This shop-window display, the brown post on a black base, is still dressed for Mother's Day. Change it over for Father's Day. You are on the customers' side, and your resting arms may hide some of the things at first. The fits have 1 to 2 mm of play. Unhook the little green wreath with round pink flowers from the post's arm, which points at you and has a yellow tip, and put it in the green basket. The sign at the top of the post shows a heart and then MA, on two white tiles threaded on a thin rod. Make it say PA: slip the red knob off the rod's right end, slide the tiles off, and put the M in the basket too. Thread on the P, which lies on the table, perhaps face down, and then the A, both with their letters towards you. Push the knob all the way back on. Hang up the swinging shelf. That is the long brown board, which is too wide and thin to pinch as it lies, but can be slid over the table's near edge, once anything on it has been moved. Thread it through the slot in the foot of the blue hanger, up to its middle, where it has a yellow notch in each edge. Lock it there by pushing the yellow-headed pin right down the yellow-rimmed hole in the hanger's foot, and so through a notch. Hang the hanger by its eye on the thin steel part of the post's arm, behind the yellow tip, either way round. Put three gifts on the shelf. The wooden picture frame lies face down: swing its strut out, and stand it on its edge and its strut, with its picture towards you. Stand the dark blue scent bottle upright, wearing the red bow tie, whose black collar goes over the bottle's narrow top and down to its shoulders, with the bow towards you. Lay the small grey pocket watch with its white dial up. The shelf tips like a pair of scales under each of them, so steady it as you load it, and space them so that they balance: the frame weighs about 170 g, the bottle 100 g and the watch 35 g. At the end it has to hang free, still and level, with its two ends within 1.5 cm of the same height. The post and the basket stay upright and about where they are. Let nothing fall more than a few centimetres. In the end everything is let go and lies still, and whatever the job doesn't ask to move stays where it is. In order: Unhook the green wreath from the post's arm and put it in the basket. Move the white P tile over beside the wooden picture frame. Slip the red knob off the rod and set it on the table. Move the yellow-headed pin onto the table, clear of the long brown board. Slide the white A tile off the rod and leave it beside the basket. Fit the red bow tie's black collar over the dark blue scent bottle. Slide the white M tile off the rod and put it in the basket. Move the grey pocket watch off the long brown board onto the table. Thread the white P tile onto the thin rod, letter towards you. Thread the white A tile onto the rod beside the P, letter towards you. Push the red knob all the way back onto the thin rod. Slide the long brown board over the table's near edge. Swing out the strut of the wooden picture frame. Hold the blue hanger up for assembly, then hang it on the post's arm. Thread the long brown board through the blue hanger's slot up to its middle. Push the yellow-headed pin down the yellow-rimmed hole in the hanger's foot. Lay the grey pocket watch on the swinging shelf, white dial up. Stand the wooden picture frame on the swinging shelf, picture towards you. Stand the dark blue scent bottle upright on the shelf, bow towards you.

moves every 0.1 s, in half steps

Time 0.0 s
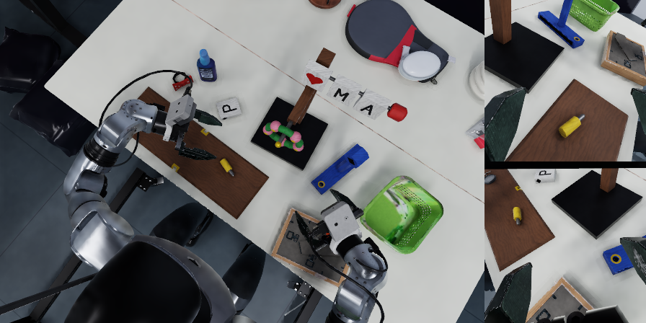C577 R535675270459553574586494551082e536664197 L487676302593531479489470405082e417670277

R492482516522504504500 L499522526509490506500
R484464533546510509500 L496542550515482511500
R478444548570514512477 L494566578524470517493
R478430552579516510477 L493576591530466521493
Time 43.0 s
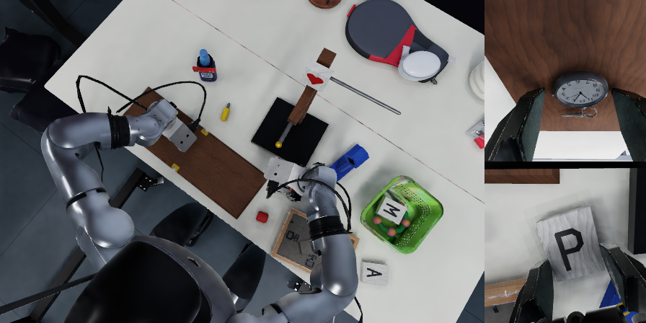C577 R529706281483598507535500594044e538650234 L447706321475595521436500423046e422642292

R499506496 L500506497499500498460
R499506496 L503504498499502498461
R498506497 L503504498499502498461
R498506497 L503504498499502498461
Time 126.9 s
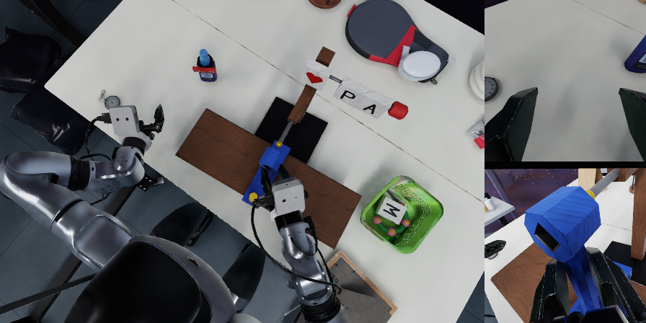C577 R512659289473518595596501527020e538665206 L439687327501542591599487505063e405644277

R497498507 L356592515476436522500e489542481
R493496500 L370580511479444522500
R491496501 L388564511482454520500
R491496501 L426540503488472514500
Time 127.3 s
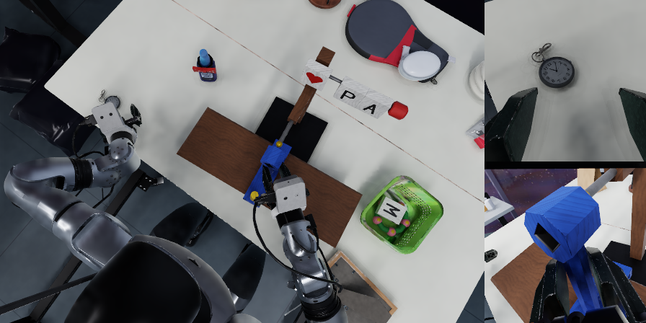C577 R512660289473519594596501527020e538665207 L420699330469549581593497537063e404650275

R491496501 L460524496491486509500
R493494500 L483510493495498506500
R494496499 L489508491496500505500
R496496498 L490508493496500505500
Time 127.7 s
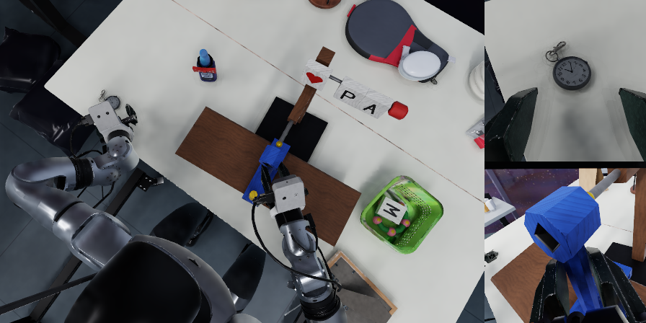C577 R511659289472518594596501528020e537665207 L417700330466550580592499540063e404651275

L490506493496500505500
L491506494
L494506495
L498504497
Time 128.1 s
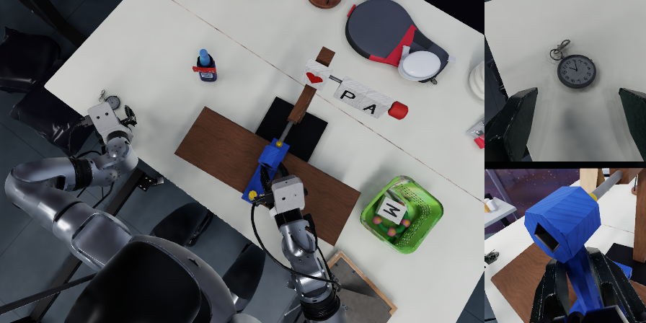C577 R511659289472517594596501529020e537665207 L416701329465550579591501540063e404651274

hold
hold
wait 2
R503502505 L491514521
R507502510 L483530544503500500500
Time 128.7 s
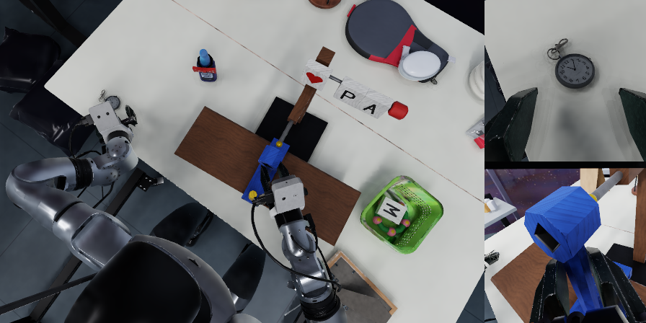C577 R511659289472517594596501529020e537665207 L416702331466550579592500539063e404652275

R510502515 L478532548
R510500517 L476528539
R511500522 L485514520
R513500525 L491506509
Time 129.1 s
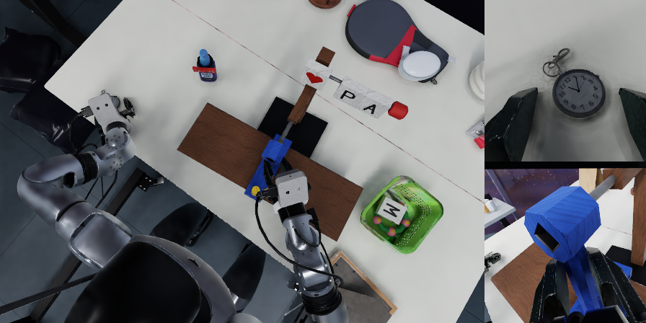C577 R513659292471517594596501529020e538665209 L413706337465549580592501540063e406656275

R516500530
R520500535 Le499510491
R522500538 L500502500500498500460e497512490
R522500538 L500500500500498500460
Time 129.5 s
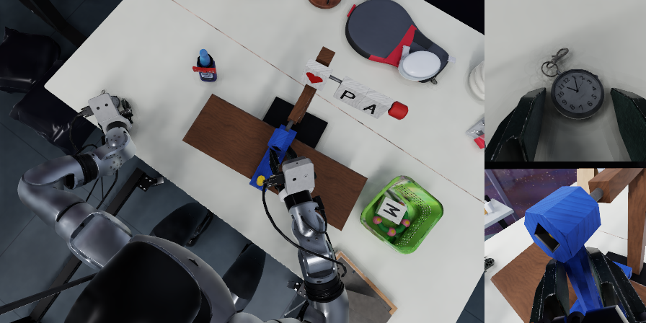C577 R516659298471517594596502529020e538664214 L413707337465549580592500540045e405657274

R520502535 L498500501498498501460
R516500530 L497500500498498501460
R510502517 L497500500500498500460
R504506509 L499500498500500500460
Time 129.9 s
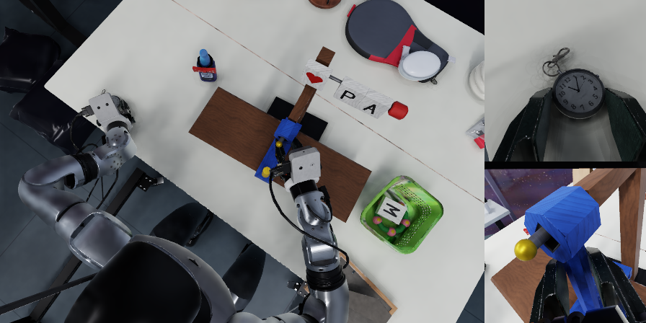C577 R518660302472518594596502528020e538664217 L413707337465550579592501540040e406657274

R501504504
hold
hold
hold
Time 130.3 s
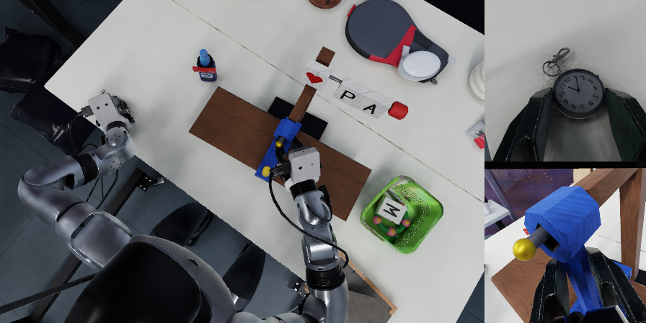C577 R518660302472517594596501528020e538664217 L413707337465550579592501540040e405657274

hold
R500500500500500497522
R500500500500500497522
R500502500499500498518
R500504500
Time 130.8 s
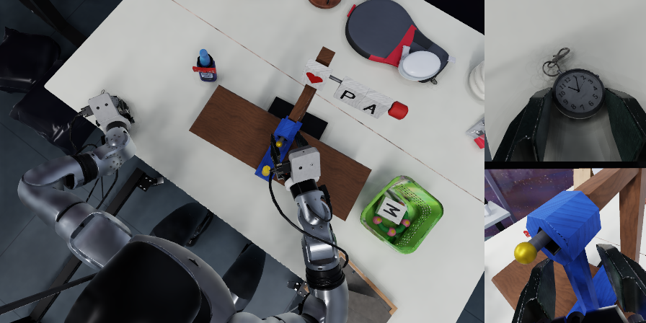C577 R518659302472516595596500528041e538664217 L413707337465550579592501540040e405657274

R499506498
R499504498
hold
hold
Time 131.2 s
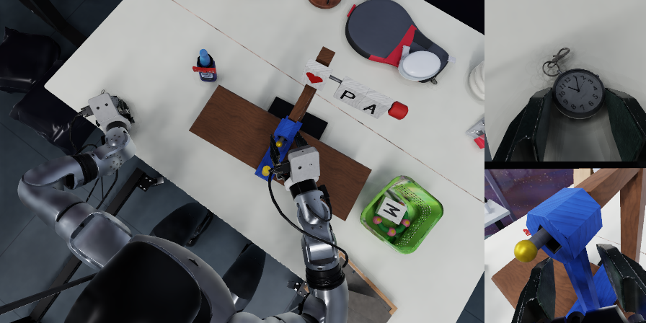C577 R518660302472517594596500529041e538664217 L413707337465550579592501540040e405657274

hold
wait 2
R507496475 L503472500
R514492451 L506444501500502500490
R519496427499504496500 L536430502503516500490
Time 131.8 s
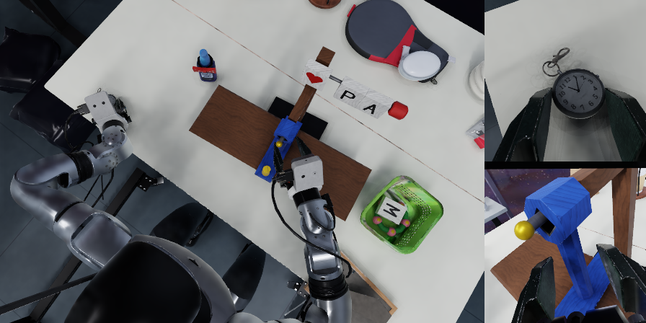C577 R521661297474519595596499527041e538663211 L413702337465549579592504538040e404652275

R516498420500508490500 L565432505506528501490
R516516405498518477500 L604438505508548504490
R516534395494528465500 L629438506513564511490e504474509
R515546386493534456500 L646438504512574513490e506480513
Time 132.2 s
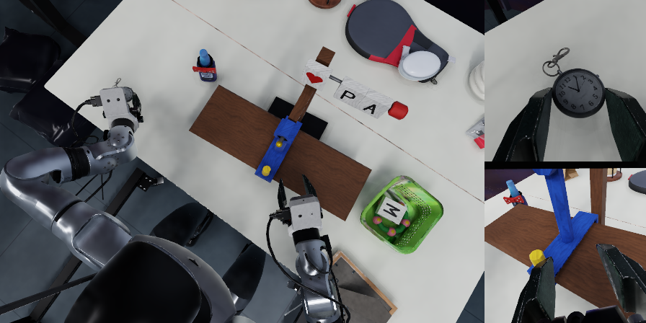C577 R524669278489529595598488515041e536659192 L429692337487546588599507511040e405645277

R515542386496534449500 L650434504512576513490
R519540388496534449500 L652430502513578515490
R518536391497534448500 L649434499513576515490
R521540392496534446500 L645440493510576515490
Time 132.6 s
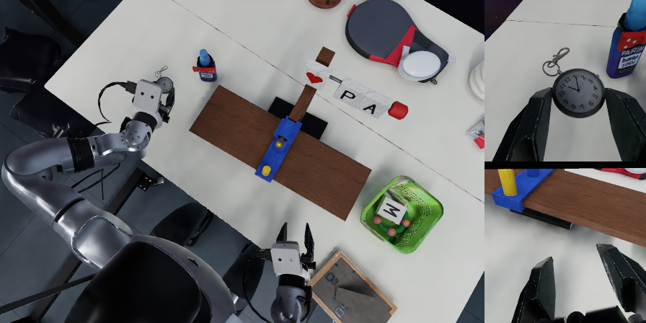C577 R528680256521537591592461495041e525651173 L456680338526539588593516466040e407643280

R518544391493532446500 L641446488507578517490
R515552386490532448500 L638460466499582516490
R513562380487534450500 L630472452493582515490
R511566377486534453505 L615486428485582510490
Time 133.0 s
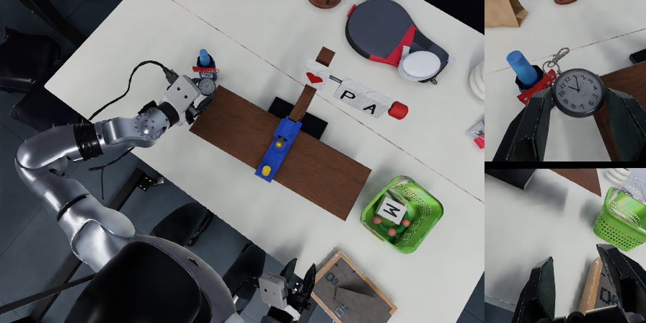C577 R533689236551529581572434478042e514647165 L482673331563543565563520425040e412644285

R508572374484532457505 L608492413479582508490
R507570375487526465500 L599498405475580506490
R509564378489522471500 L598494403473578504490
R506550402493512483500 L577504418476564505490
